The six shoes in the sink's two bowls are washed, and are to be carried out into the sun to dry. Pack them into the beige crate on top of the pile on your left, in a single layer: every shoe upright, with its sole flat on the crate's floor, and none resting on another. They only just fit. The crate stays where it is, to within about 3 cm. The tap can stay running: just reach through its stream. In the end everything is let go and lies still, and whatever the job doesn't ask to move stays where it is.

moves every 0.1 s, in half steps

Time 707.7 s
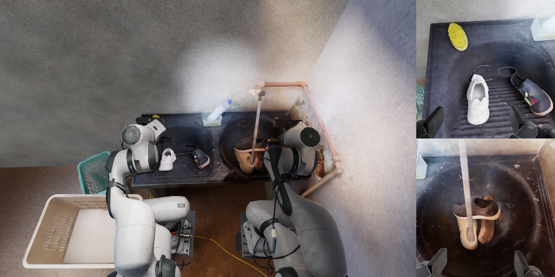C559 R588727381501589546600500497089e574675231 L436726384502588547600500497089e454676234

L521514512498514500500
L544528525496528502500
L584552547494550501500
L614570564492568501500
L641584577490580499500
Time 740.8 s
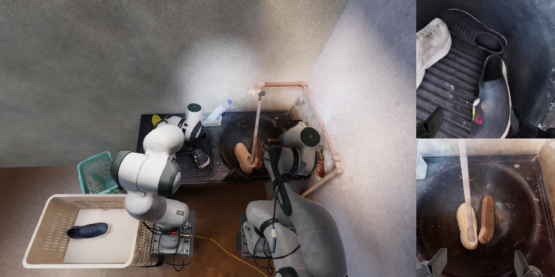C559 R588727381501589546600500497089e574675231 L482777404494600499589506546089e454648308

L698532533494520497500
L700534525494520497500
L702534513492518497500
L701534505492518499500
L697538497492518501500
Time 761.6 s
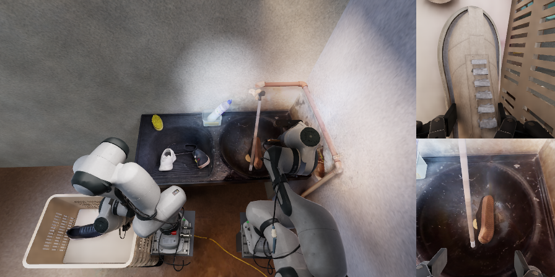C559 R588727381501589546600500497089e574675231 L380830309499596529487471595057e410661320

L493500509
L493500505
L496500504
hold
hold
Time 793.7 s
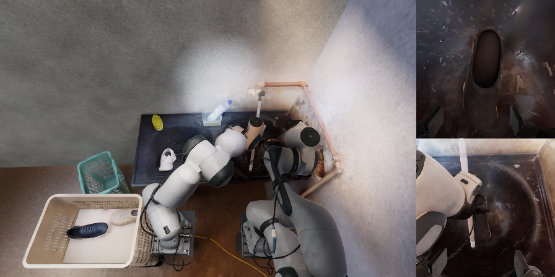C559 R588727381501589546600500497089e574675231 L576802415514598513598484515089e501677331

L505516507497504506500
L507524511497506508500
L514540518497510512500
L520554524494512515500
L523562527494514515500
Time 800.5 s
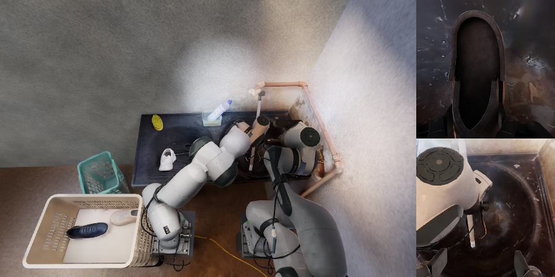C559 R588727381501589546600500497089e574675231 L575807421501599514600498505059e505684334

L401388451492500501490
L409410452494500499490
L422428454494502499490
L448454462
L471474471
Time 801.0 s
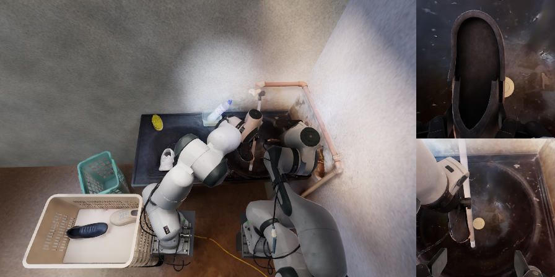C559 R588727381501589546600500497089e574675231 L561791417500599510600499506059e494669328

L486488480
L496494485
L499494490
L503492494
L502492496
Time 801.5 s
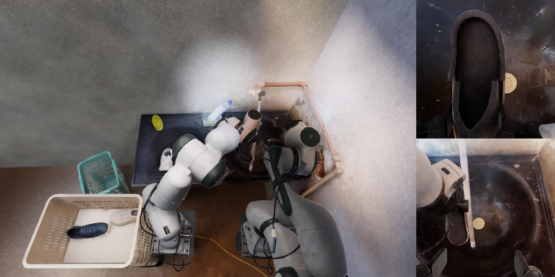C559 R588727381501589546600500497089e574675231 L559790414500600509600499505059e492667327

L502494500
hold
hold
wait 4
L502502504
L502502504
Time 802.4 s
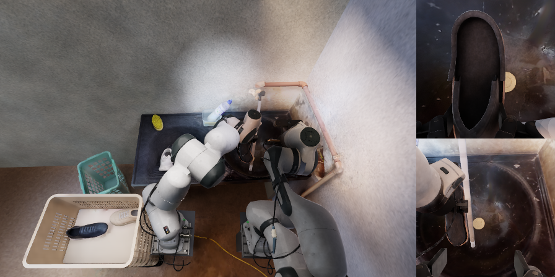C559 R588727381501589546600500497089e574675231 L559790414501600509600499505059e491667327

hold
hold
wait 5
L479482494
L457464487498498500490
L418430477
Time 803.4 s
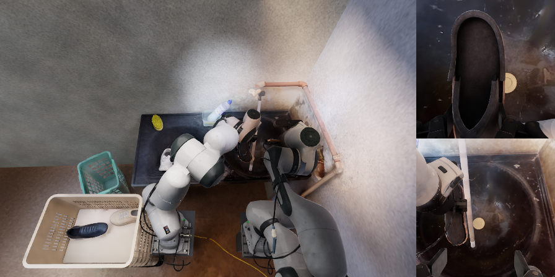C559 R588727381501589546600500497089e574675231 L557788414501600510600499505059e489665326

L383398466494496501490
L349380464494492501490
L325374463492488503490
L312386474491482505490
L305400483493478505490
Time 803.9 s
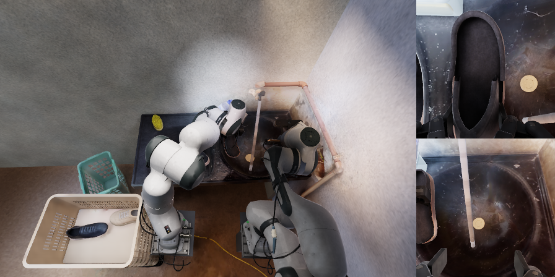C559 R588727381501589546600500497089e574675231 L531770415498600509599501510059e471654319

L306416492493474507490
L308428494495470508490
L312434492495466510490
L314436488495464510490
L315436482495462510490
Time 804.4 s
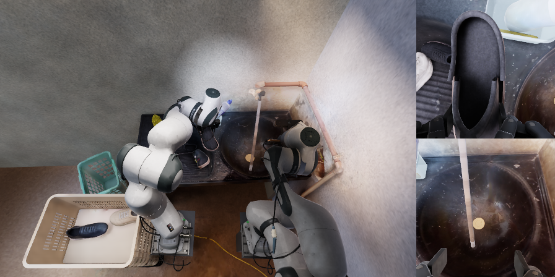C559 R588727381501589546600500497089e574675231 L494757419490599507596508527059e453649312

L315436478495462510490
L316438471493462509490
L317440463493460509490
L318442455491460509490
L320446449491458509490
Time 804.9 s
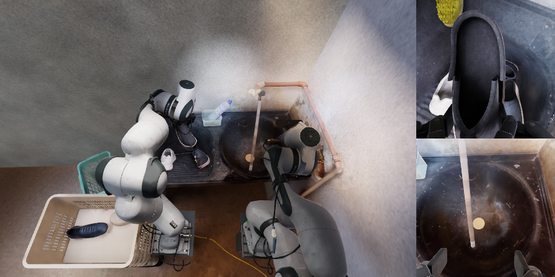C559 R588727381501589546600500497089e574675231 L458746416482598501587515547059e442648303

L321448443491458507490
L324452437491458507490
L326454429491458507490
L329456424489456509490
L332460416487456509490
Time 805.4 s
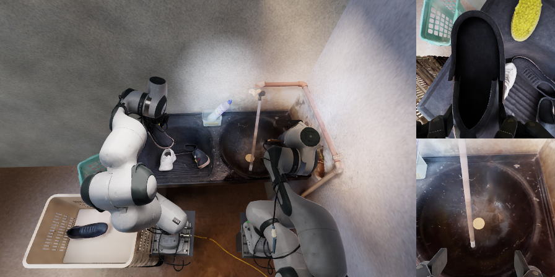C559 R588727381501589546600500497089e574675231 L426739408477597493574522563059e435648295

L334462412487456507490
L337464406485454506490
L339464403485454506490
L342468395485454504490
L347472391483454504490
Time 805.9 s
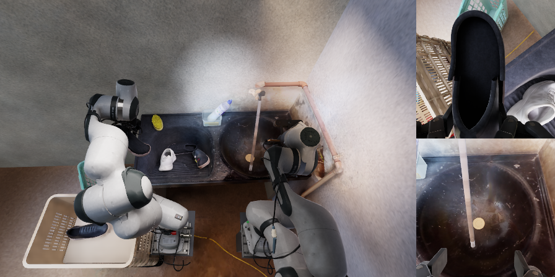C559 R588727381501589546600500497089e574675231 L391735388477595478552531580059e432649289

L351478384484454502490
L356480378482454502490
L361486373482456500490
L365488369480456500490
L369494366480458498490
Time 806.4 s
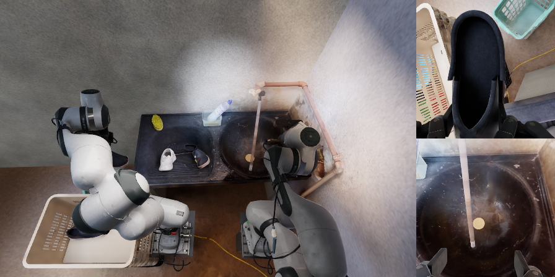C559 R588727381501589546600500497089e574675231 L363735364484593466527538589059e432650286

L372498360478458496490
L379502354478460496490
L383502351479460494490
L390504346479462494490
L396506344479462494490
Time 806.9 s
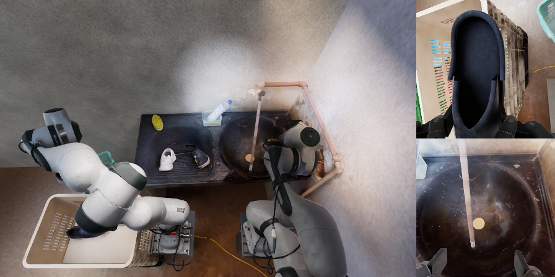C559 R588727381501589546600500497089e574675231 L341738334497589455506545589059e431649291

L404512345481462492490
L409516348483462490490
L417518354485464490490
L422516359485466492490
L434510380485472494490
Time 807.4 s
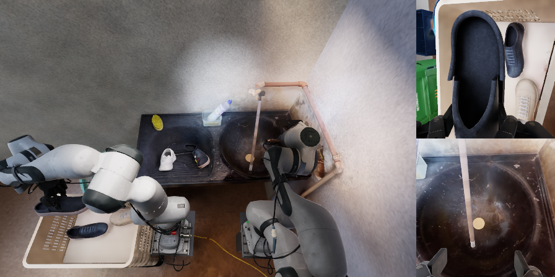C559 R588727381501589546600500497089e574675231 L329744306513586451491550586059e429650305

L442508397486476495490
L455502429488482497490
L463498450492486497490
L472492479494492497490
L478488500
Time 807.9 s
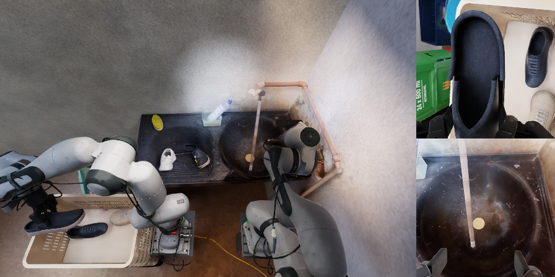C559 R588727381501589546600500497089e574675231 L323748288522582447482557581059e422655319

L483484512
L486484517
L488484517
L493486511
L499488506
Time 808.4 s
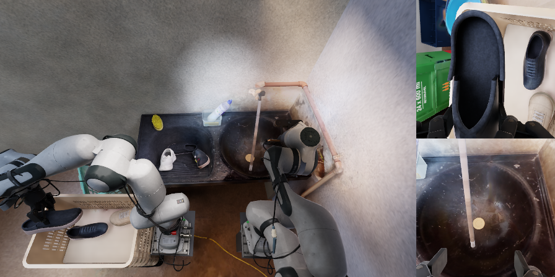C559 R588727381501589546600500497089e574675231 L320746290521582447482556581059e421656321

L504492500
L506496499
L504500498
L504500498
hold
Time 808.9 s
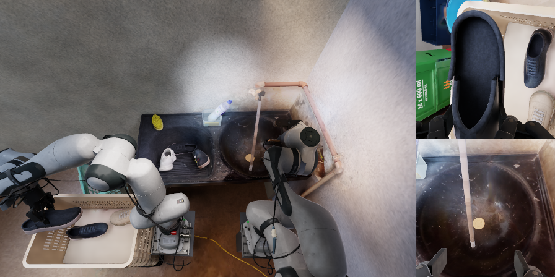C559 R588727381501589546600500497089e574675231 L321746290522582447482557580059e420657322

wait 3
L513528491506500501490
L526554483510500499490
L547600471520500498490
L562640464528500499490
L576666462536500500490
L586678465540500500490
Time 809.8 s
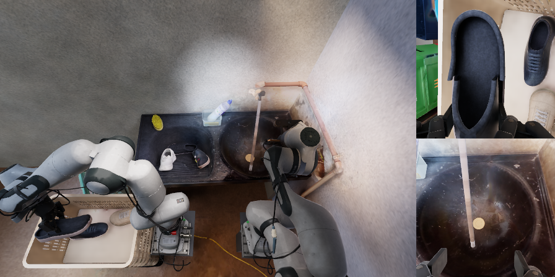C559 R588727381501589546600500497089e574675231 L327760283525584453482552583059e420656319

L590678471542502502490
L591676477542502504490
L594660482535502508490
L598646482529502511490
L600624484521502512490
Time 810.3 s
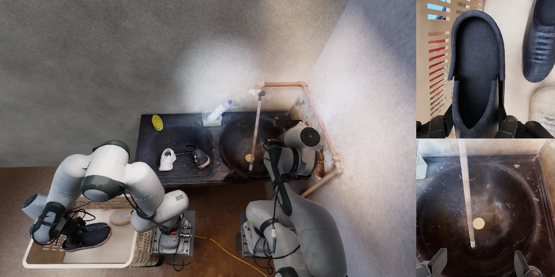C559 R588727381501589546600500497089e574675231 L344792272525592470482535592059e418655314

L600610488517502514490
L595594494514502516490
L591584496514502516490
L585574495513502513490
L581566494513502513490
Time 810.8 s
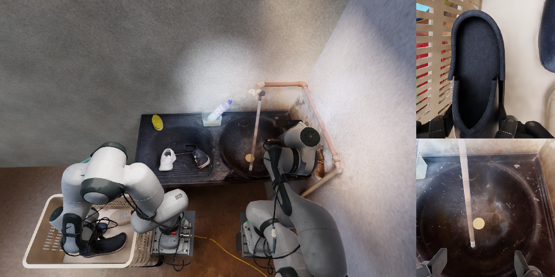C559 R588727381501589546600500497089e574675231 L359807267520594473480531593059e417655312

L573560498511502513490
L568558499509502513490
L554556502507502511490
L542556500505502509490
L532554497503502506490
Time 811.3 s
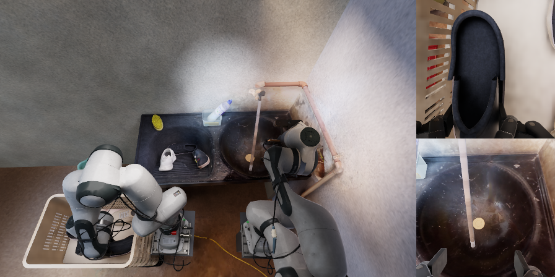C559 R588727381501589546600500497089e574675231 L370817264515596477479526594059e413657310

L527554495
L525552491
L525550491
L525546491
L525544491
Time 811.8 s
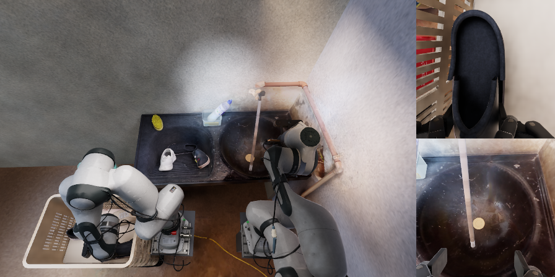C559 R588727381501589546600500497089e574675231 L373826262515596477479526594059e404662309

L525540493
L523536494
L516526500
L512514503
L508506505
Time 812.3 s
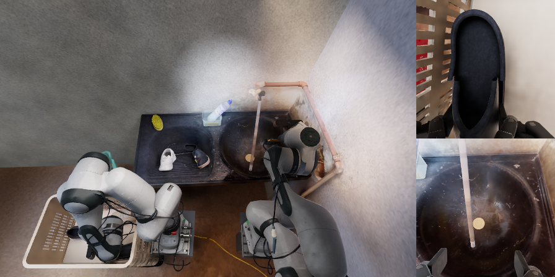C559 R588727381501589546600500497089e574675231 L376831261515596477479526594059e398666307

L506502505
L504502504
L504502504
L506500505
L508500505
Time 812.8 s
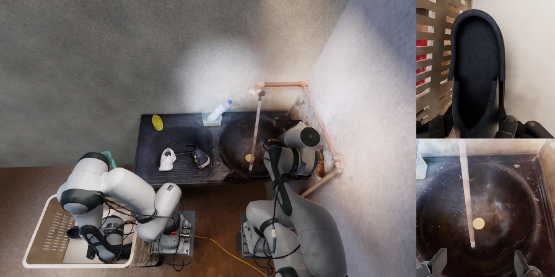C559 R588727381501589546600500497089e574675231 L376832261514596477479526594059e398666307

L508498505
L506498503
L504498502
hold
L500498502
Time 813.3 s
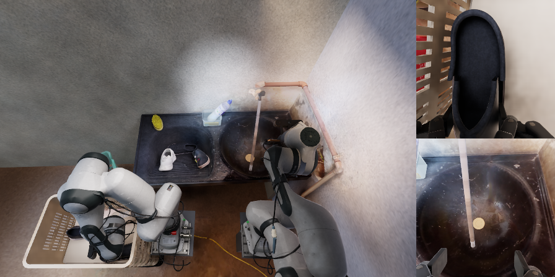C559 R588727381501589546600500497089e574675231 L377832261513596477479526594059e398666307

L498498504
L498498504
L498496502
L498496502
L498496502
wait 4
L504500498
L504500498
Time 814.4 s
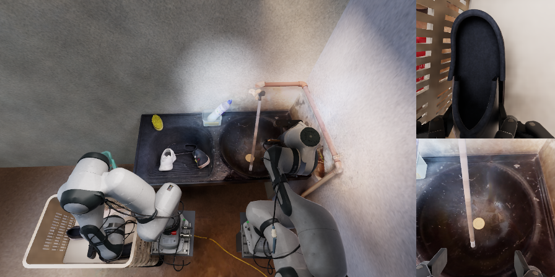C559 R588727381501589546600500497089e574675231 L376831261513597477479525595059e398666307

hold
hold
hold
hold
L500500502500500498526
L500500504500500498526
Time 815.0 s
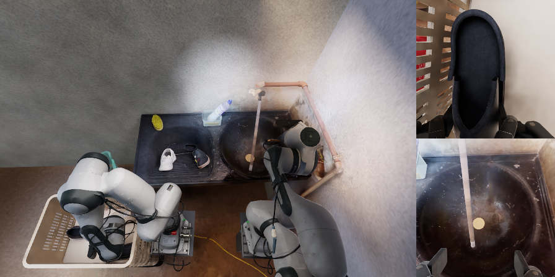C559 R588727381501589546600500497089e574675231 L376831261513596477479525594059e398666307

L499500506500500498526
L497500506500500500519
L497500506500500500510
L498500504
L497488506
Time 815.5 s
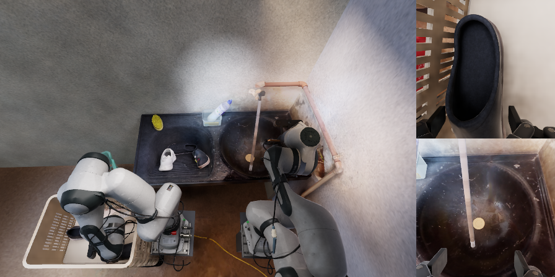C559 R588727381501589546600500497089e574675231 L376831261513597478479525595085e398665307

L493474507
L491464511
L486456517
L486454519
L486454519
